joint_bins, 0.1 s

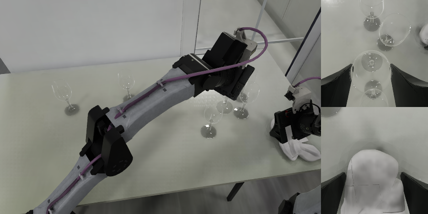R joints -33 89 40 -8 -35 -43, 312 -417 25, 68 25 -69, 35 -94 0, 86. L joints -56 147 153 -43 -7 -7, 380 -219 172, 55 -59 -59, -72 -69 2, 56. Camera -109 5 711, 62 -1 -79, -5 -100 -2

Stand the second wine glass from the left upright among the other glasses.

128 123 132 119 128 128 255 128 128 128 128 128 128 45
